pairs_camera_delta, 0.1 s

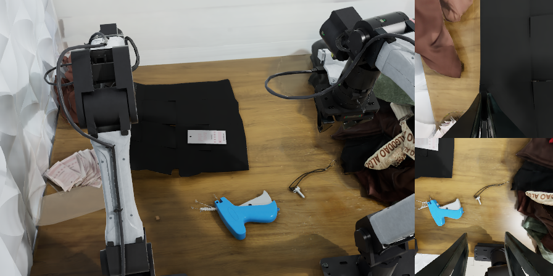R 242 -27 928, -8 53 84, 98 -10 16, 47. L -235 -69 1197, -18 47 87, 98 13 13, 9. Camera 869, 0 -71 -70

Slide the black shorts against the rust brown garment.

R: rotation rx=+0.0 ry=+0.0 rz=-0.1 grip=+1 | L: position x=-19 y=-47 z=+0 rotation rx=+6.9 ry=-1.9 rz=+2.7 grip=-9
